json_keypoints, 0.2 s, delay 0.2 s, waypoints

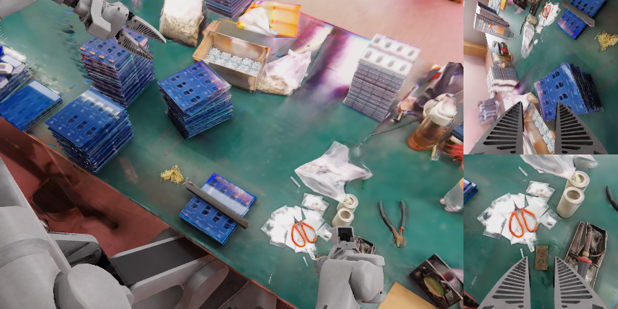R 541 -324 65, 28 30 -91, 74 -68 0, 44. L 522 409 349, 58 -46 -67, -62 28 -73, 58. Camera 105 -446 1089, 37 45 -81, 77 -64 0
{"right": {"points": [507.7, -360.6, 174.5, 517.6, -302.8, 65.0, 564.6, -345.9, 65.1]}, "left": {"points": [452.2, 463.9, 429.6, 497.7, 419.8, 320.5, 546.4, 398.1, 377.4]}}

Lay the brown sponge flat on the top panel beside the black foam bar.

{"right": {"points": [507.2, -361.7, 171.8, 515.1, -303.7, 62.1, 563.4, -347.6, 61.8]}, "left": {"points": [451.5, 463.7, 428.8, 496.4, 419.7, 319.2, 546.4, 398.0, 377.3]}}
